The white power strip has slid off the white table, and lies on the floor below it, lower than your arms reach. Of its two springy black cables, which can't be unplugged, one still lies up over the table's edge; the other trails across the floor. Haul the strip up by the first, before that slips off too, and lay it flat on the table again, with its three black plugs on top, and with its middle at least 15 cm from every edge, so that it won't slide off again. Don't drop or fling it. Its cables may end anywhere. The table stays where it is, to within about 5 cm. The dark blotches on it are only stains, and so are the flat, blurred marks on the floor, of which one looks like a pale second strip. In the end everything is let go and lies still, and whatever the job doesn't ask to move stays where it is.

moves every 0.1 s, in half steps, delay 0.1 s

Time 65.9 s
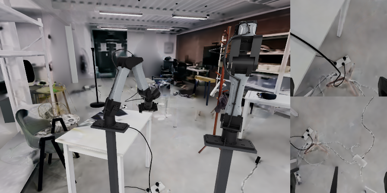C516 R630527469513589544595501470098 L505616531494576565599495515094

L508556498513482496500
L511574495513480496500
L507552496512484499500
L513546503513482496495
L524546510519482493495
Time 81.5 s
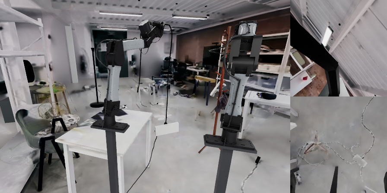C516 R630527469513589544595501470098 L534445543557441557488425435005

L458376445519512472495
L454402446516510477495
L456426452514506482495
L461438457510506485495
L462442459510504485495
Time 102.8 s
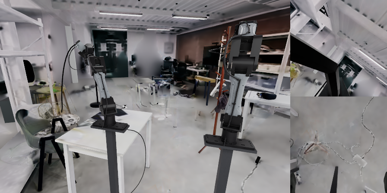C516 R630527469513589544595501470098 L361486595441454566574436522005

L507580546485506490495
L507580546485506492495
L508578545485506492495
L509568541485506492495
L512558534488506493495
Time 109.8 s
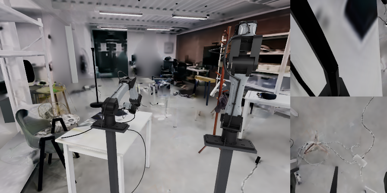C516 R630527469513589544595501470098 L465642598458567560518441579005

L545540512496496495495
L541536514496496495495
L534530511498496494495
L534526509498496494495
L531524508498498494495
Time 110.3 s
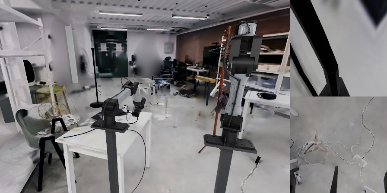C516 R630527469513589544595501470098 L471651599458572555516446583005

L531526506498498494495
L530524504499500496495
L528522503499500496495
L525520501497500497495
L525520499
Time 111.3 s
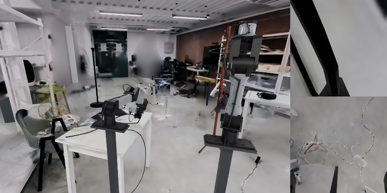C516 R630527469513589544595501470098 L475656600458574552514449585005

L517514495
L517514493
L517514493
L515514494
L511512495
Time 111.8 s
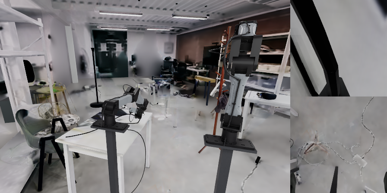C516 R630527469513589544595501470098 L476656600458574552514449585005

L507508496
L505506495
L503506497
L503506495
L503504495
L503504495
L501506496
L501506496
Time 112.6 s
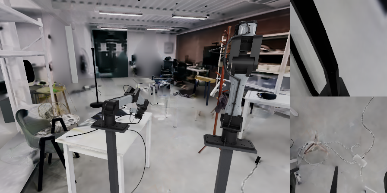C516 R630527469513589544595501470098 L477657600459575552514448584005

L499504496
L499502498
L499504496
L497504497
L497504497
L497504497
L497502497
L496502499
L496502499
L496500499500498500515
L496500499500498500515
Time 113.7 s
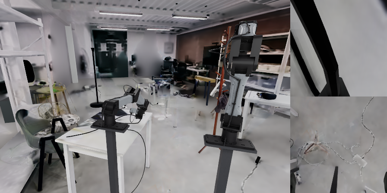C516 R630527469513589544595501470098 L478657600460575552514449585009

L494500500500498500511
L486486510505496503500
L485480514507496504500
L485482513505496505500
L489480513507496504515
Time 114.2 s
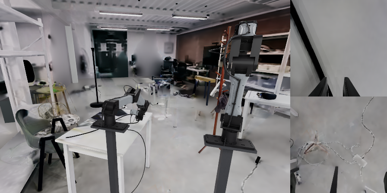C516 R630527469513589544595501470098 L480660597462578550515452586019

L494480514507496502515
L495482514505498503507
L497484511
L499484513
L501488510
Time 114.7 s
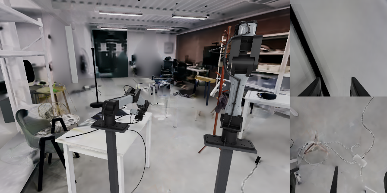C516 R630527469513589544595501470098 L479659598460576551515450585034

L500488508504500499515
L499496502502500499515
L498500499499500498507
hold
hold
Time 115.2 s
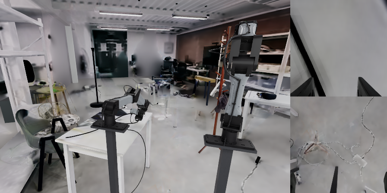C516 R630527469513589544595501470098 L479658599460576552515450585048

L501496502
L510478493501500498505
L520462482501500498505
L535436470502500499508
L549414468506500498506
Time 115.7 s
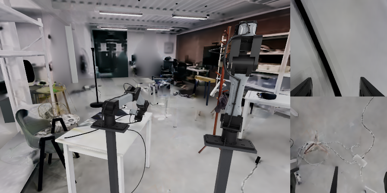C516 R630527469513589544595501470098 L477658594459577548514453587056

L555396460504512501513
L552388455503522503510
L531394454496532509519
L517404458491538513515
L515416458485546514522
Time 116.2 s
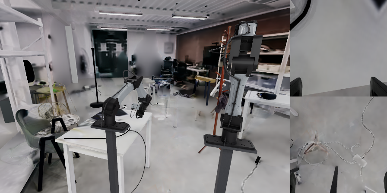C516 R630527469513589544595501470098 L483638584463576553525453585082

L517422456483550515515
L517422458485552514507
L515420458485552514500
L500420463485554514500
L486420464485554514500
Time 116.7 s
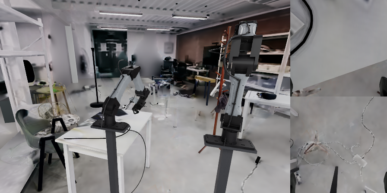C516 R630527469513589544595501470098 L482622574472579554552465578097

L474422466485554514500
L458424470485552514500
L455426471483554515500
L458430468483556515500
L461432463483556515500
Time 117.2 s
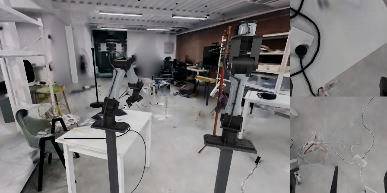C516 R630527469513589544595501470098 L471605566482583554576477560097

L463436463483556515500
L468442467485550513500
L476448472486546510500
L491470482491534507500
L504488491495524504500
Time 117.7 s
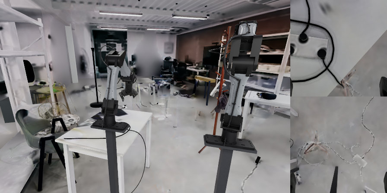C516 R630527469513589544595501470098 L463593561489585551589486543097

L510502493494516502500
L509504493496510501500
L507504494496508499500
L507504494496506499500
L505502495
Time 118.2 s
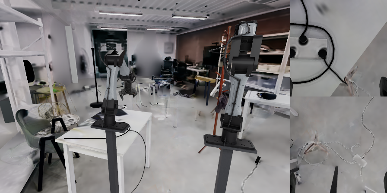C516 R630527469513589544595501470098 L464594560491586550592487538097

hold
hold
hold
hold
hold
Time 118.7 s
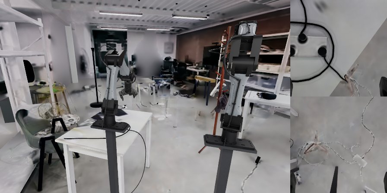C516 R630527469513589544595501470098 L464594560492587549592487537097

hold
hold
hold
hold
hold
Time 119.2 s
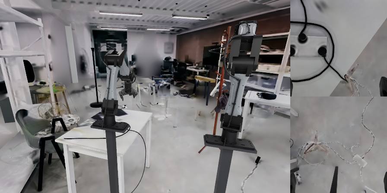C516 R630527469513589544595501470098 L464594560492587549592487537097

hold
hold
hold
hold
hold
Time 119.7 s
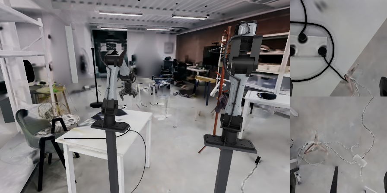C516 R630527469513589544595501470098 L464594560492587549592487537097

done
